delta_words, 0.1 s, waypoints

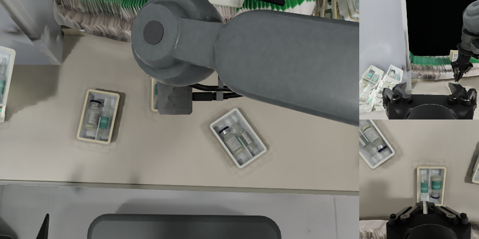R -13 665 254, -1 96 26, -100 -1 -3, 10. L -210 492 3, 17 30 94, 98 0 -17, 89. Camera 714, -1 97 23, 100 1 0

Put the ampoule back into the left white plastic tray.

R left 3 down 5 near 1 tipleft 2 close 10
